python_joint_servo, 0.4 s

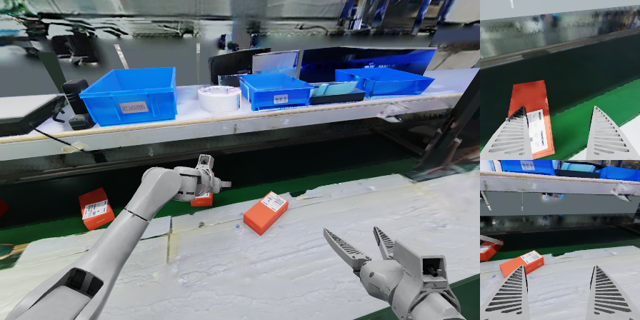R joints -127 3 9 -164 4 -18 7, 348 -263 218, 93 0 -36, 1 -100 3, 119. L joints 32 22 21 -105 -52 61 34, 679 126 88, 73 -12 -67, -17 -99 -1, 118. Base. Camera 53 27 657, 81 -1 -58, -1 -100 0
right.servo_j([-2.211, 0.061, 0.163, -2.854, 0.075, -0.313, 0.120])
right.gripper.move(0.119)
left.servo_j([0.555, 0.381, 0.370, -1.828, -0.908, 1.065, 0.594])
left.gripper.move(0.118)
base.move(0.000, 0.000, 0.000)

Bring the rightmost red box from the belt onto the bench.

left.servo_j([0.515, 0.323, 0.299, -1.708, -0.906, 1.039, 0.683])
left.gripper.move(0.120)
